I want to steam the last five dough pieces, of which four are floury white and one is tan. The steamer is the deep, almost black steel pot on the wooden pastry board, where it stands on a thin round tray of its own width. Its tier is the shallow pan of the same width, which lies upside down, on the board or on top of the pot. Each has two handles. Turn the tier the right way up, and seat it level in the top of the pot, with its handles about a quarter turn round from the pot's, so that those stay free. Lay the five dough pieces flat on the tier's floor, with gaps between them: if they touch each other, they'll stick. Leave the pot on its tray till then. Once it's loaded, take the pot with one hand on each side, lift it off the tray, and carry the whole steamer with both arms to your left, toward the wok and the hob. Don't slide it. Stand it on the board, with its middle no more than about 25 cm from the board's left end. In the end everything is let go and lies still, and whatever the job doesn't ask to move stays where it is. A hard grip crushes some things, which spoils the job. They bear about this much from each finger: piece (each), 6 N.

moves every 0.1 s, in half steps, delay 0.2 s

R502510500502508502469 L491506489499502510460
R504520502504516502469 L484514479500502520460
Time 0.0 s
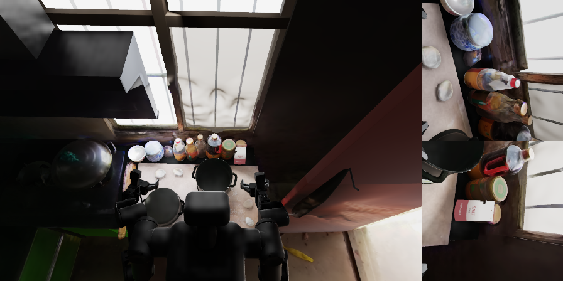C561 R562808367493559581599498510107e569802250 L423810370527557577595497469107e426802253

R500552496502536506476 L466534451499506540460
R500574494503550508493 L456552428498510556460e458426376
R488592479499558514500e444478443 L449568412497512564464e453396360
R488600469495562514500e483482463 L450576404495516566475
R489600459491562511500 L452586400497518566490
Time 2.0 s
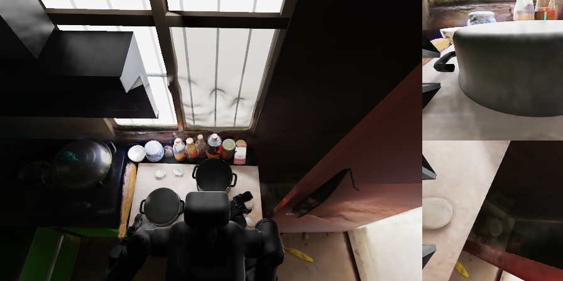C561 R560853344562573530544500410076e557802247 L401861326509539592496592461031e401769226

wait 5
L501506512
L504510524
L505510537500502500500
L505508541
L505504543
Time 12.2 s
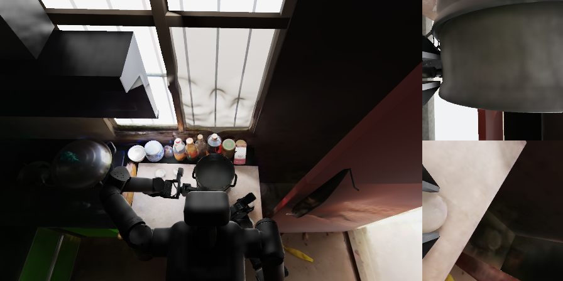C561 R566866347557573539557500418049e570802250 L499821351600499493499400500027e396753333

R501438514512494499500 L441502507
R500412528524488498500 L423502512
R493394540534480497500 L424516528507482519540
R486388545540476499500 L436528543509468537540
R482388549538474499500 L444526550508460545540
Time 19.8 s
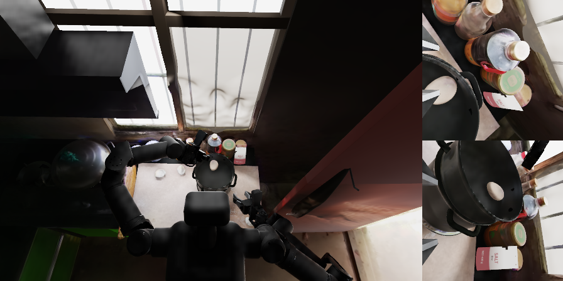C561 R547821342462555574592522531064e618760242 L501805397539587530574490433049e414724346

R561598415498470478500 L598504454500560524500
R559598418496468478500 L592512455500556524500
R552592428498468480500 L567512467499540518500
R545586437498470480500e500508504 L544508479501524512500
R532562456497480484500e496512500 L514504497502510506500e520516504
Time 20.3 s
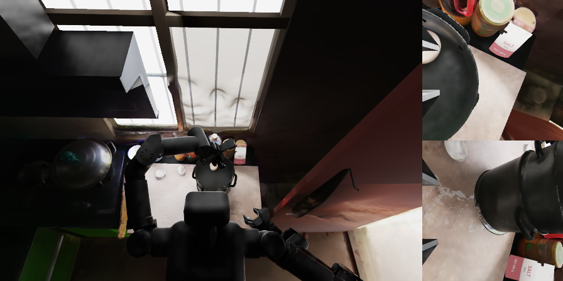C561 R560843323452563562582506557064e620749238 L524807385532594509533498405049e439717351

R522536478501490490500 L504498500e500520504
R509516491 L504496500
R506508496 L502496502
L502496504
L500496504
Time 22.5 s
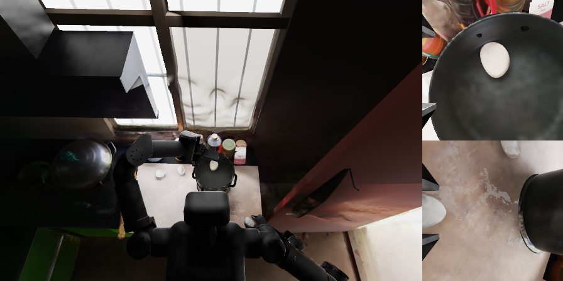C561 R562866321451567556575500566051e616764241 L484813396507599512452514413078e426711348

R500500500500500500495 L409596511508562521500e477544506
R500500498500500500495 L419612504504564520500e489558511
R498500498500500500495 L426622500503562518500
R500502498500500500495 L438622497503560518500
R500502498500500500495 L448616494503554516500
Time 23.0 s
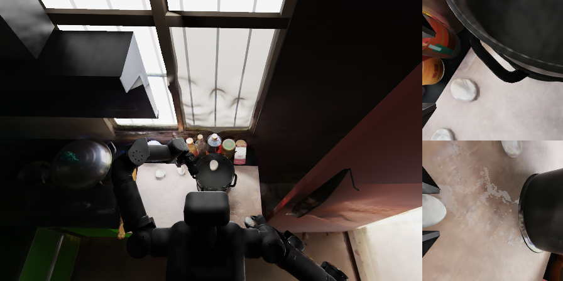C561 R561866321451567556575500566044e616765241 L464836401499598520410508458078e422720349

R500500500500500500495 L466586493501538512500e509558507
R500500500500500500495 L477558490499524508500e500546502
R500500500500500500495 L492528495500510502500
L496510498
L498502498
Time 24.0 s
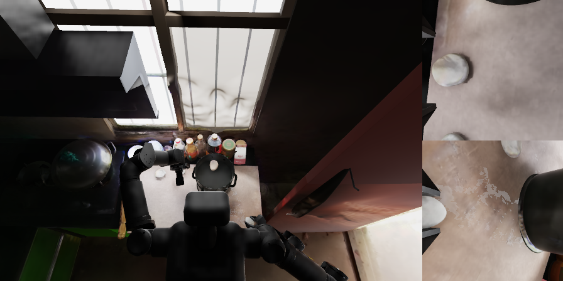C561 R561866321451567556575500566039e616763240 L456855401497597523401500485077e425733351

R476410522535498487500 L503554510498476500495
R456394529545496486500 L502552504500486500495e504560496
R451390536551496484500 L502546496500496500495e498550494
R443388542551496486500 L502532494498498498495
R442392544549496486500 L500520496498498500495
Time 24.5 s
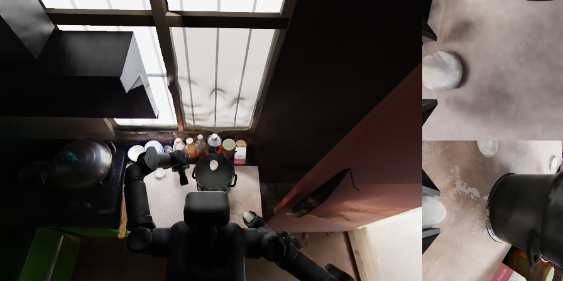C561 R554844327457552574572471563039e617758238 L457865403494597522404500473068e427742351

R438396549543496487500e481522486 L502508500500500500495
R435398555539494489500e480534494 L504502498500500500495
R431398565533494493500 L502500500500500500495e488508495
R428404568529494494500 L502500500500500500495e486510495
R422412574518490497500 L502502498500498498495
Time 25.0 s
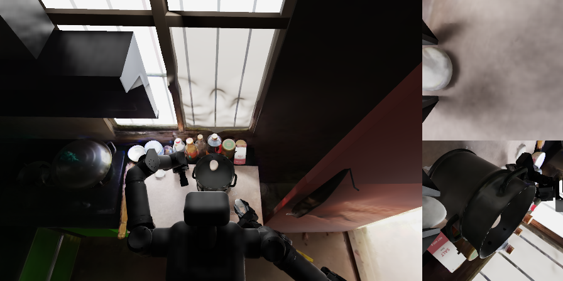C561 R540820339458528586564441550039e613764237 L457868403493597522404499473060e427746350

R420420578508490499500 L500502498500500498495
R415426587498488504500 L500500498500500500495
R410436591487488509500 L498500500500500502495
R410448597473486510500 L500500500500500500495
R406456599463484513500 L500500502500500500495
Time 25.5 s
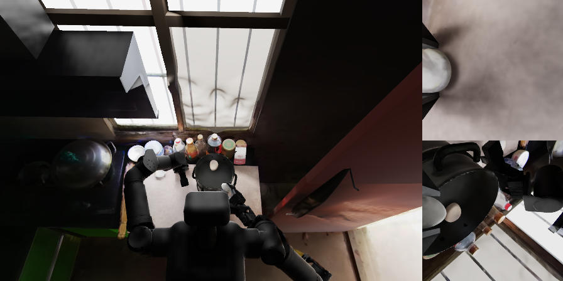C561 R520806358451531581558441557039e602784252 L457868402494597522404500472053e426747350

R408462601457486517500 L500500500500500500495
R412478599451486516500 Le488510495
R427488588451486514500 Le488510495
R441494580453488514500 L502500498498498498509
R461496557467492509500
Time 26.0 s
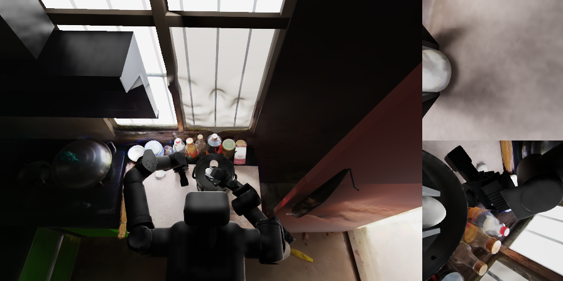C561 R499806378436557552552482583039e581802288 L457868402494597522404500472050e425748349

R479492540482496505500
R490494519492498503500
R497494510
R500496502
hold
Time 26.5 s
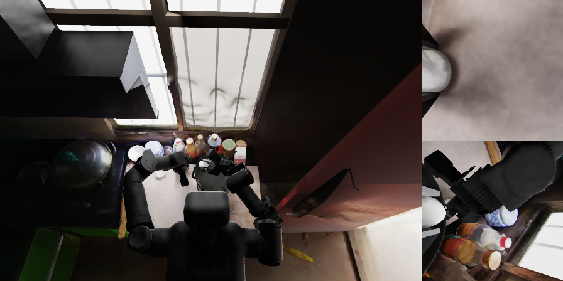C561 R493806386432562539549500587039e572800306 L457868402494598521404500472050e424748349

hold
R502512502
R502528502
R504556500
R506572500
R508582499
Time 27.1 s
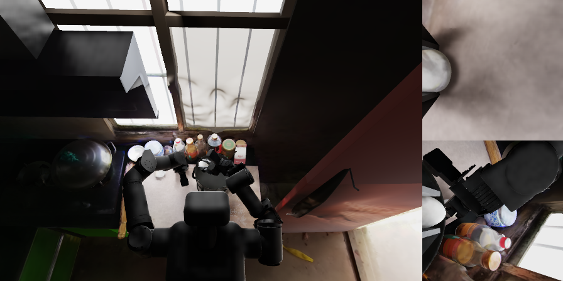C561 R492811387431560539549499587039e572801302 L457868402494598521404500472050e424748349

R508584497
R506566496e517502483
R506552496e519498491
R506530500
R504520498 Le490508495
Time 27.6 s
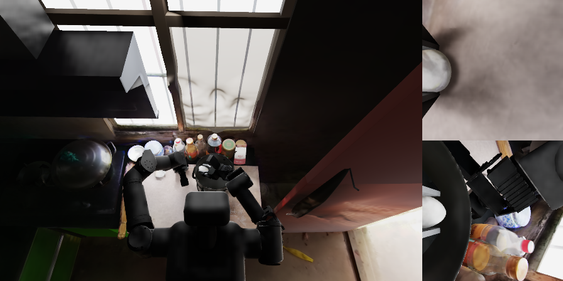C561 R493825387431561539549500587039e573803297 L457868402494598521404500472050e424749349

R504512498498500498514 Le490508495
R504508498498500498506
R504504498
R502504498
R502504498
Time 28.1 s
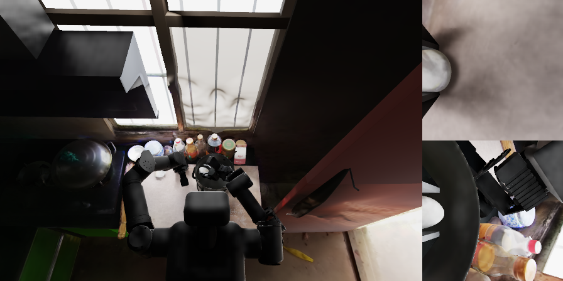C561 R493828387431561539549500587046e574802297 L457868402494598521404500472050e423749349

hold
hold
R502486500 L500498500
R500472500 L498494500
R498434502 L500484500
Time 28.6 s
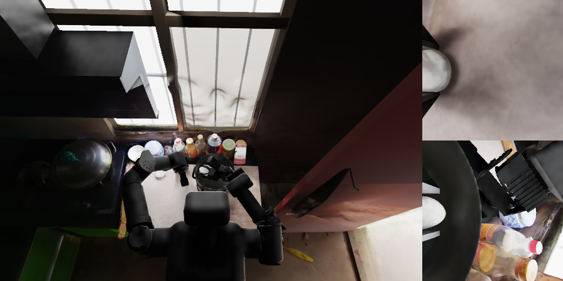C561 R494828386432562539550501587045e575802298 L457868402494598521404500472050e423749349

R498408504 L500472502
R504390502508502501495e512480545 L507438509500518504500
R510390499512502499495e515478541 L511408513499534510500
R556422480537510487495 L518384522501548514500
R589448463558518481495 L524376524499558518500
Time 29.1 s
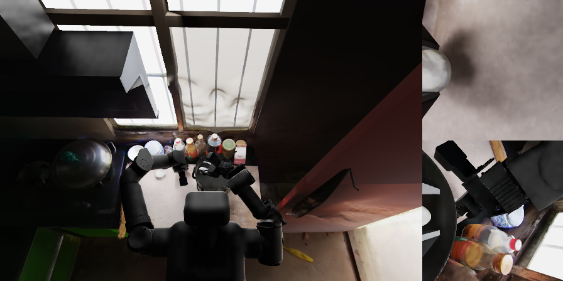C561 R494808385433562540550498587042e579799299 L458858401493598520401497484050e423741349

R601484436558518475495 L534376521499564518500
R598496432556516474495 L538376523499564516500
R596506431556514472495 L545382514499564514500
R598516432555516470495 L553384512499564512500e541436495
R598532432553514468500 L572392502497564508500e539446493
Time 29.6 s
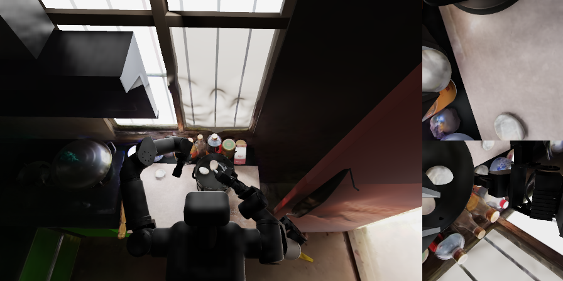C561 R521797374456534583556438555034e601791274 L467827404491597521412482544050e431720351

R594540433551512466500 L589400495498564502500
R591568439547512460500 L602416482496560500500
R583582444548510458500 L607428472496556498500
R564612455538506457500 L615452465494548494500e538486497
R545630467528502456500 L618468459493542489500e536504501
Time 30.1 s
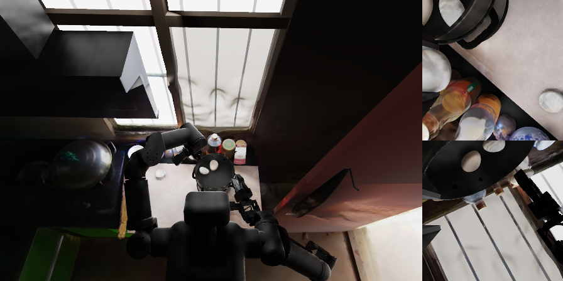C561 R542805362472501596537408512032e614777255 L487808401500598520444484581050e441710350

R521628486517500465500 L622492450489532483500
R504618498508500471500 L619504447489528483500
R496580506503500482500 L608516450491522483500
R494550506501500490500 L598522456493514485500
R496518506 L567520467493508489500e511566515
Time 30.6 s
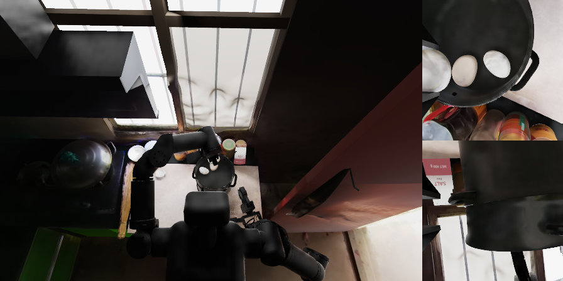C561 R548834358471497596508400499032e610782255 L515805390516598511467495594050e450712350

R496506502 L551516470491504489500
L525508484494502494500
L511504493
hold
hold
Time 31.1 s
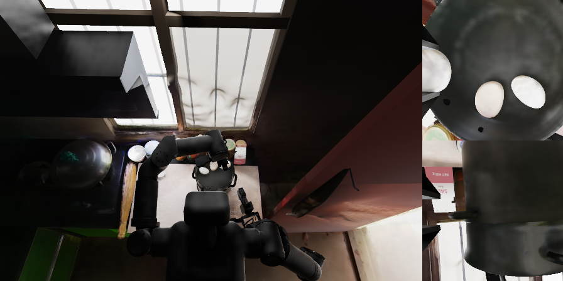C561 R548836359471497596506400499032e608784256 L525808385522597506471500596050e453721351

hold
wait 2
L504514500
L506530502500502500500
L504554500
L506568494
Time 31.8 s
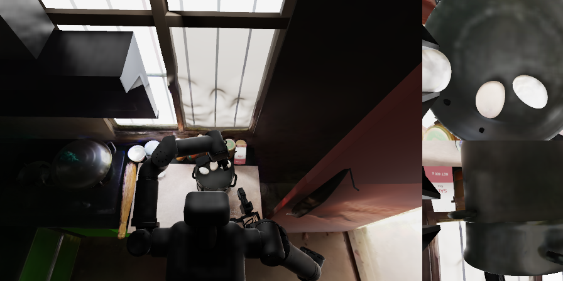C561 R547836359471497596507400498032e608784256 L525810387522597508472499596050e453725352

L503576490
L505578486
L503562490
L503548486
L503528492
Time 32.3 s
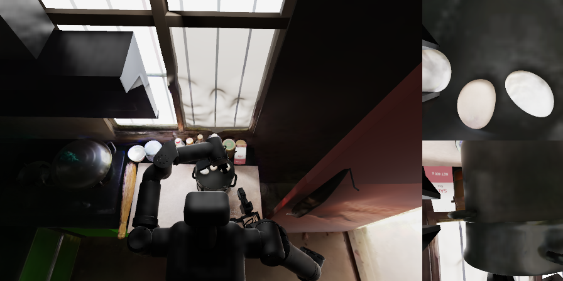C561 R547836359471497596507400498032e608785256 L525826387522597507472499596050e453739352

L502516496
L502506496500500500514
L502504494500500500507
hold
hold
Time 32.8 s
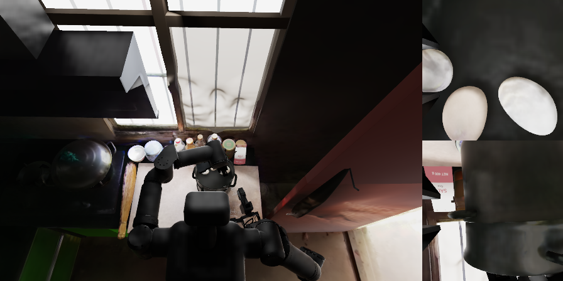C561 R547836359471497596507400498032e608785256 L526830386523597507472499596059e453746351

hold
hold
hold
L500486500
L500474500
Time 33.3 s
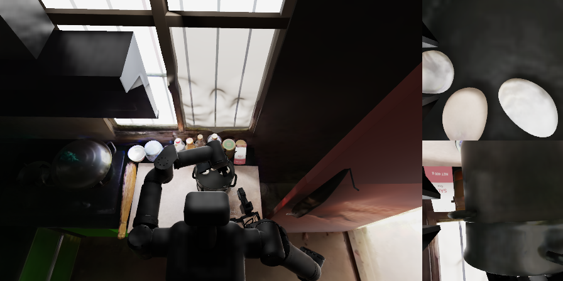C561 R547836359471497596507400498032e608785256 L526830386523597507472500596057e453745351

L502442502
L500418504
L500400506
L498396506
L487418465488510495540e470422504
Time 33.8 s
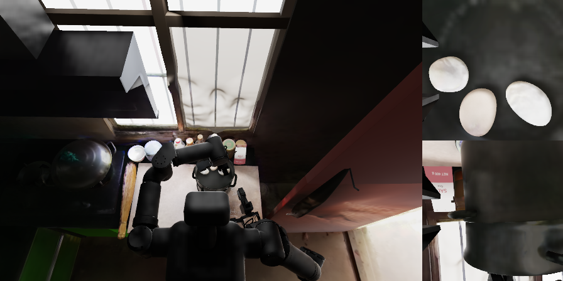C561 R547836359471497596507400498032e608785256 L526817384522597506472501596057e451739352

L478440424475518490540e446428504
L455460412474518494530
L456468402473518492511
L459478390471516492500
L461486389470514494500e442476493
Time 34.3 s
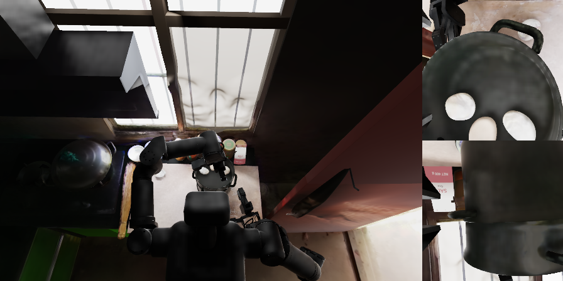C561 R547836359471497596507400498032e608785256 L520802365528594482486522596098e441727353

L461502389472508496500e450478492
L452516396478502502500
L456538402481494509500
L462558403485488513500
L466584421494476522500
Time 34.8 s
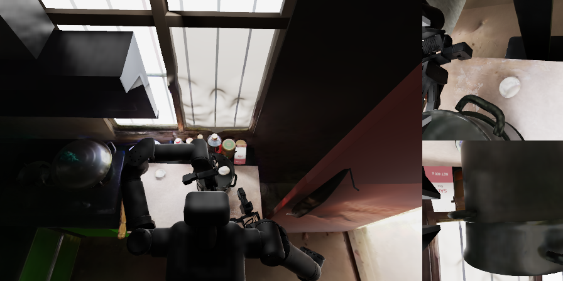C561 R547836359471497596507400498032e608785256 L511803337529587460491544589098e429727352

L469604437502468528500
L475618460509462533500
L480624470511460535500e532538505
L485626487515458537500e544548504
L486626497519458540500
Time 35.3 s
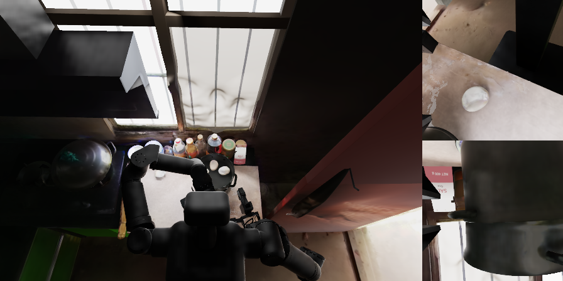C561 R547836359471497596507400498032e608785256 L506831325517595475450531581098e432738352

L492616503519460538500
L496606506517464533500
L498576504512474523500e525576484
L498550498507484515500e505566482
L502524494500492504500
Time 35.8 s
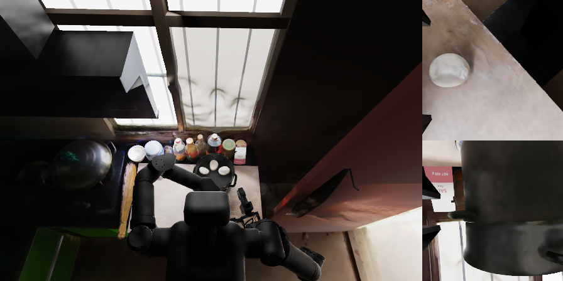C561 R547836359471497596507400498032e608785256 L504854327495600492424502565098e440750351

L502508498
hold
L502500504
hold
hold
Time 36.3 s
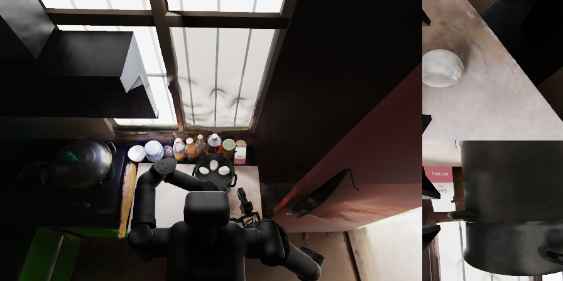C561 R547836359471497596507400498032e608785256 L505857327494599492422500562097e441758349

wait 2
L502510500500498500495
L504522498500496500495
L504540494500496500495
L503550492500496502495e500556478
L499548492500498502495e496558476
L501540488496498500495
L501526492498500500495
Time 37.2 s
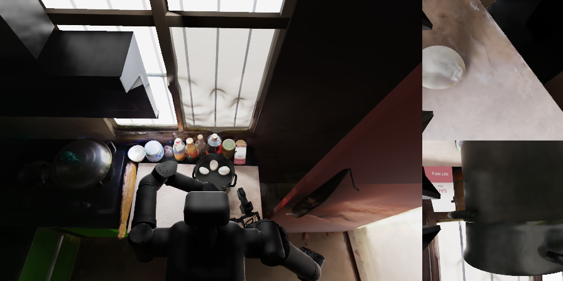C561 R547836359471497596507400498032e608785256 L506865327494600493420499560090e442763347

L500516496500500500495
L498510494498500500495e493522487
L496506498500500502495e493520489
L500502496498498500495
L500500496500500500495
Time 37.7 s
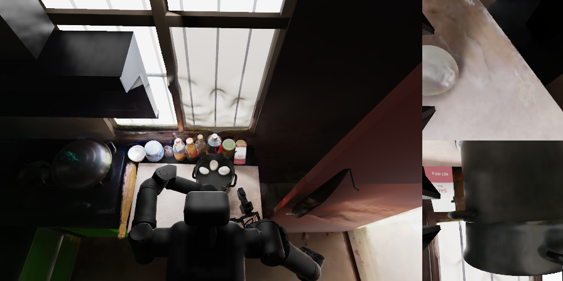C561 R547836359471496596507400498032e608785256 L506869327494600492420500560081e442768344

L500500498500500500495
L498502498500500500495
L498502498500500500495
L500500500500500500495
L500500500500500500495
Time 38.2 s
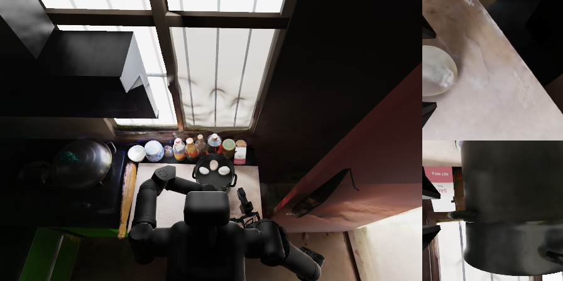C561 R547836359471496596507400498032e608785256 L506869327494600492420500560074e441769344

L500500500500500500495
L500500500500500500495
L500500500500500500495
L500500500500500500495
L500500500500500500495
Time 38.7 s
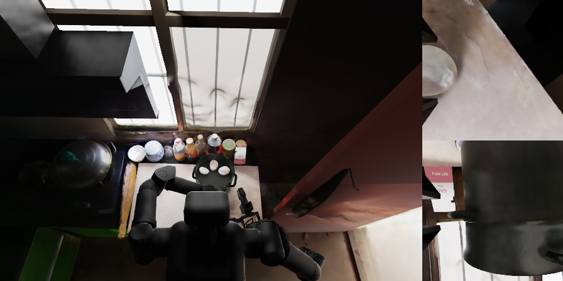C561 R547836359471496596507400498032e608785256 L506869327494600492420500560066e441769344

L500500500500500500495
L500500500500500500495
L500500500500500500495
L500500500500500500495
hold
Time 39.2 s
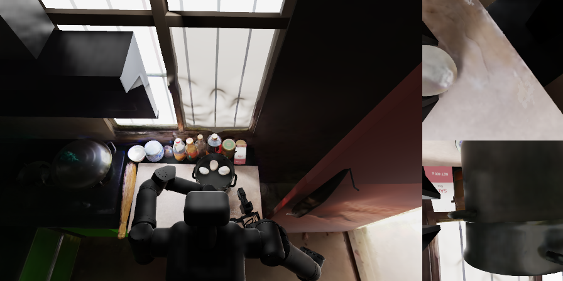C561 R547836359471496596507400498032e608785256 L506869327494600492420500560058e441769344

hold
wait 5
L500484500
L500468500
L496430498490494499500
L491402493480488498500e451470510
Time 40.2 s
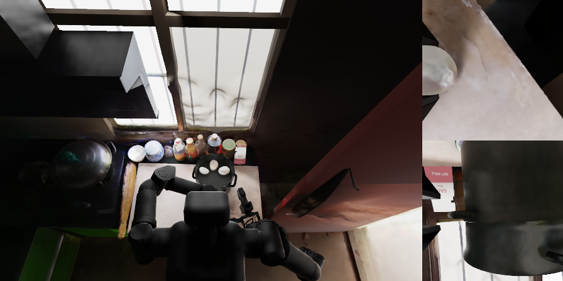C561 R547836359471496596507400498032e608785256 L505866326494599492420500561057e439768344

L488380501474480498500e439462511
L488374501470472498500
L493370517474466498500
L496372528478460500500
L508380551488450503500
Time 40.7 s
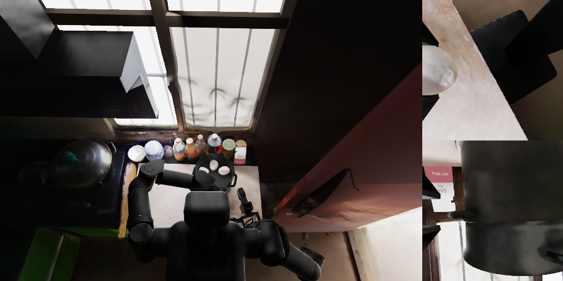C561 R547836359471496596507400498032e608785256 L503838323498594466410513541057e428759346

L517388568496444506500
L529408587505438508500e479436508
L536426599511436513500e499438514
L543448610519438516500
L549462610523440518500
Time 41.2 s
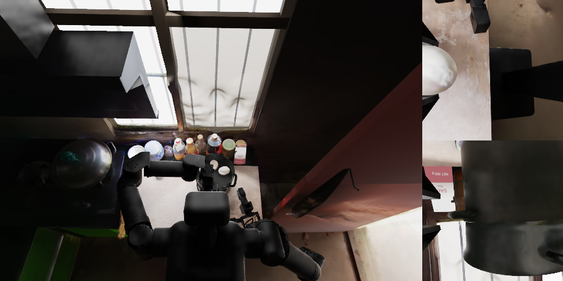C561 R547836359471496596507400498032e608785256 L508814340511593465401508489057e421747348

L550478602523444518500
L550486598525450516500
L537494569517466511500
L525496542511480509500
L511498519506490504500
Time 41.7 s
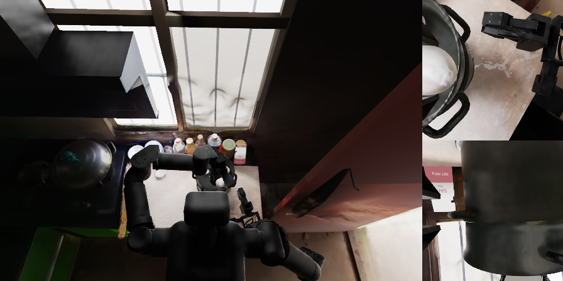C561 R547836359471496596507400498032e608785256 L519809364508599488416501446057e431739352

L504498506
hold
hold
L500514504
L500530504
L498552502
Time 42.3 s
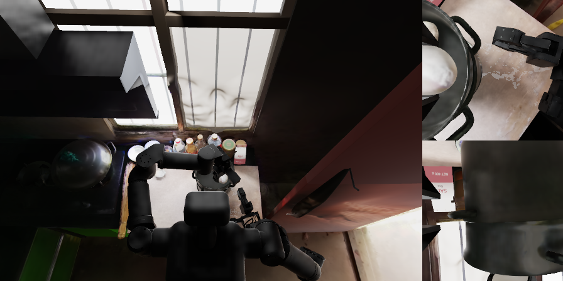C561 R547836359471496596507400498032e608785256 L520809367507599491418501443057e436739352

L500568498
L498576496
L498576494
L498560494
L498546494
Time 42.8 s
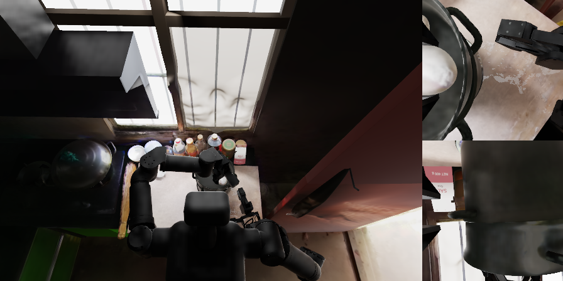C561 R547836359471496596507400498032e608785256 L520824368507599492418501442057e437745352

L500526496
L500518498
L500508500498502500507e500516496
L500504498498502500507e498514496
L502502496498500500505
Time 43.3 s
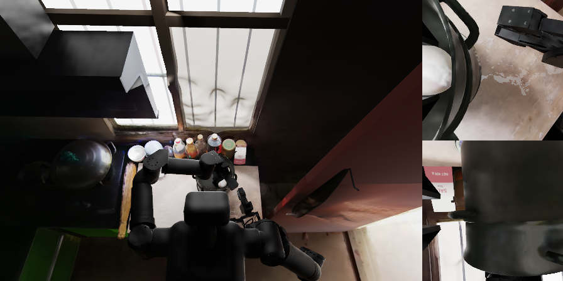C561 R547836359471496596507400498032e608785256 L520831368506599491418500443058e438749351

hold
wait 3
L500484500
L500470500
L502436502
L500410504
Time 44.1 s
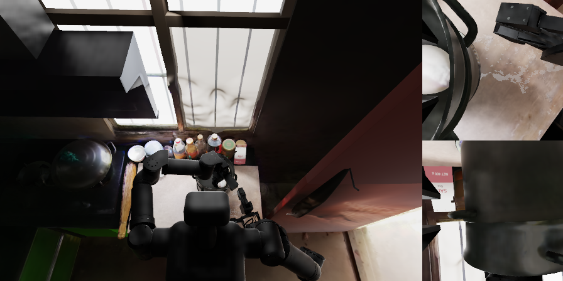C561 R547836359471496596507400498032e608785256 L520827367506599489418499443063e437747351

L495396508508502499523
L485398509512504499523
L445434516534516501516
L410468525556526502500
L380496522558534507500
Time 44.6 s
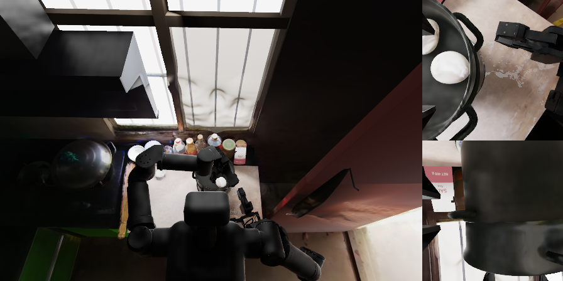C561 R547836359471496596507400498032e608785256 L517807369507600502415507448085e429738351

L372504522554538508500
L366516525545542510500
L364526525537544511500
L363538529525546512500
L367546529517548513500
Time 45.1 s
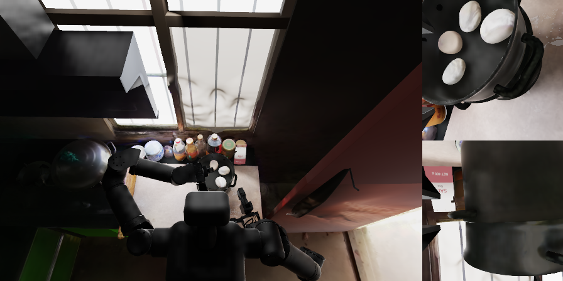C561 R547836359471496596507400498032e608785256 L485810376514588545402518495086e403726340

L371552536509548517500
L373558536501548518500
L378562540494550522500
L381568539490550525500
L391574537486552527500
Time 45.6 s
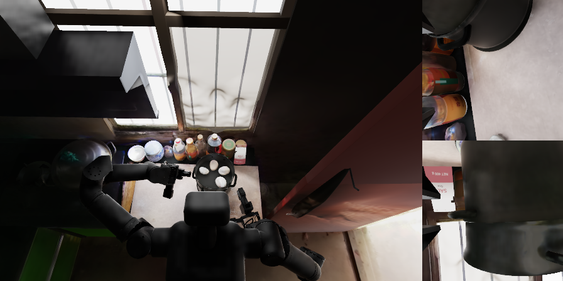C561 R547836359471496596507400498032e608785256 L459823383523589540408506539086e390722331

L395580536482554529500
L401586534477554532500e577502564
L405592529475554534500e591520569
L418586526475554534500
L426582520476548530500
